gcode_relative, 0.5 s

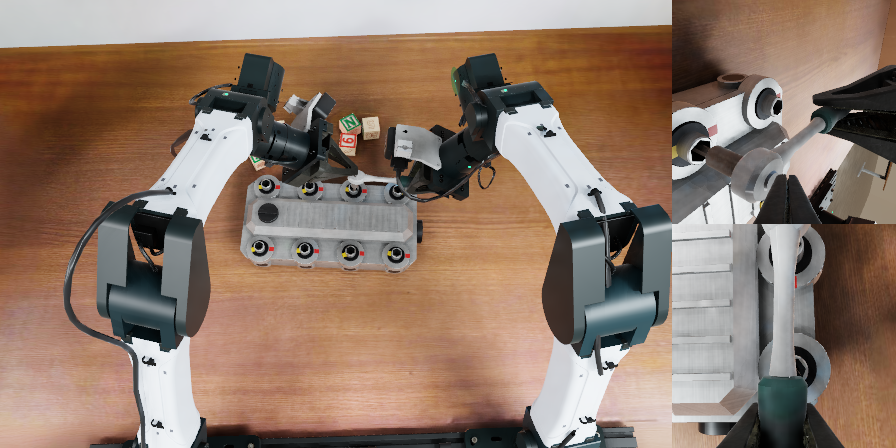R 395 -97 101, 0 51 -86, 99 -13 -8, 19. L 411 5 130, -7 -82 -57, -1 -57 82, 0. Camera 34 25 892, 35 0 -94, -3 -100 -1

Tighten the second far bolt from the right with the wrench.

T1 G91 G1 X-6.9 Y1.1 Z0.6 A0.6 B-0.3 C-4.2 S0.0
T2 G91 G1 X-1.7 Y-1.1 Z-12.5
